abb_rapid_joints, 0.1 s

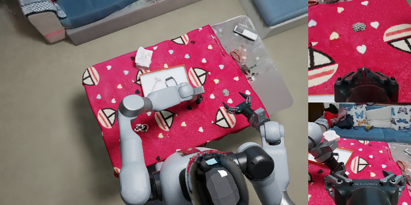R joints -121 72 71 135 19 -32 -36, 306 -344 238, 79 20 -58, 27 -96 3, 102. L joints 1 -92 86 -65 -62 27 16, 377 -257 10, -3 -52 -86, -100 7 0, 6. Camera 100 126 1479, 22 -5 -97, -25 -97 0
T_ROB_R: MoveAbsJ [-120.6,71.9,71.0,135.3,19.1,-32.0,-36.4], vmax, fine, tool0;
T_ROB_R: g_MoveTo 101.8;
T_ROB_L: MoveAbsJ [0.5,-91.5,86.1,-64.6,-62.2,26.6,16.1], vmax, fine, tool0;
T_ROB_L: g_MoveTo 5.8;

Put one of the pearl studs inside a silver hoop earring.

T_ROB_L: MoveAbsJ [-0.7,-90.7,85.3,-66.7,-62.6,27.8,15.9], vmax, fine, tool0;
T_ROB_L: g_MoveTo 0.0;
